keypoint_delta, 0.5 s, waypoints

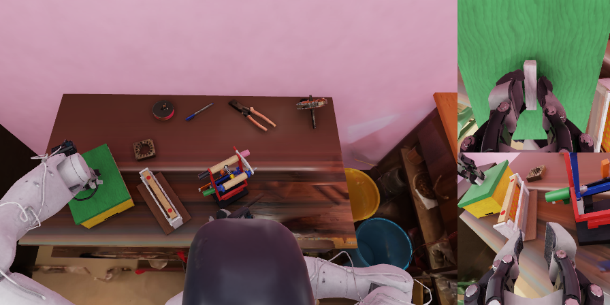R -31 985 262, -67 17 72, 71 41 57, 28. L -455 992 389, -17 94 31, 87 0 49, 15. Camera 1111, 1 90 45, 100 -1 0

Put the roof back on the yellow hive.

R500500500496498497503501502 L500502499510499507487499494
